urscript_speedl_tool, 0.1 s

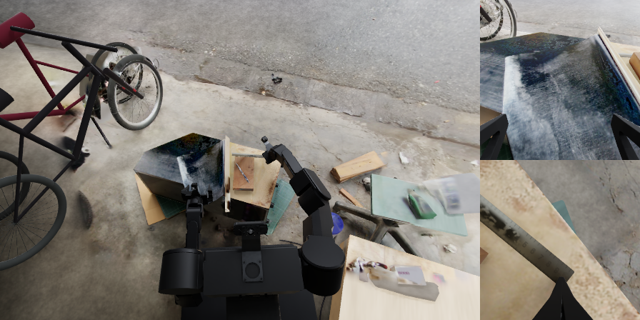R 149 1209 763, -24 89 38, 83 -1 55, 0. L -211 1146 547, -2 34 94, 100 0 2, 99. Camera 1225, 0 85 52, 100 1 0

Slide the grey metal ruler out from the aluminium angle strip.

speedl(in_tool([-0.019, -0.002, -0.007, -0.10, -0.10, 0.24]), a=5) # right
rq_move(255) # right
speedl(in_tool([0.000, 0.000, 0.000, 0.00, 0.00, 0.00]), a=5) # left
rq_move(3) # left
